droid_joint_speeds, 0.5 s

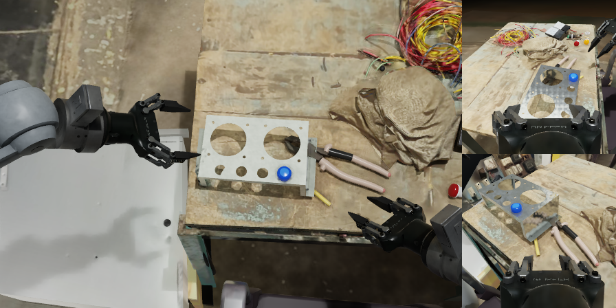R joints -78 29 34 86 22 -15 -57, 443 -411 89, 47 52 -71, 75 -66 1, 45. L joints 35 -57 20 -101 -30 41 21, 500 -89 155, 37 -72 -58, -91 -41 -6, 86. Camera 147 -228 945, 38 8 -92, 19 -98 0

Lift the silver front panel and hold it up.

[0.35, 0.03, -0.33, -0.16, -0.16, 0.06, -0.16, 0.67, -0.50, -0.26, 0.46, 0.43, -0.06, -0.05, 0.30, 0.20]
